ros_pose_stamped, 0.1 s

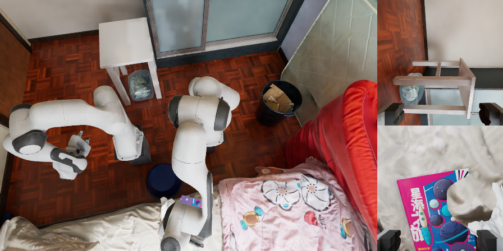R -563 -8 119, 14 -18 -97, 57 82 -6, 77. L 85 546 -70, 95 -31 -5, 5 -2 100, 77. Camera -542 -30 1188, 42 -7 -90, -18 -98 0
right_pose: {position: {x: -0.5626, y: -0.0076, z: 0.1187}, orientation: {x: 0.294, y: 0.949, z: -0.063, w: 0.096}}
right_gripper: {position: 0.0775}
left_pose: {position: {x: 0.0847, y: 0.5464, z: -0.0701}, orientation: {x: 0.586, y: 0.427, z: 0.406, w: 0.557}}
left_gripper: {position: 0.0770}

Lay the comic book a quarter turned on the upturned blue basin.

right_pose: {position: {x: -0.5924, y: 0.0025, z: 0.1105}, orientation: {x: 0.252, y: 0.960, z: -0.045, w: 0.116}}
right_gripper: {position: 0.0780}
left_pose: {position: {x: 0.0847, y: 0.5464, z: -0.0700}, orientation: {x: 0.585, y: 0.426, z: 0.407, w: 0.558}}
left_gripper: {position: 0.0779}
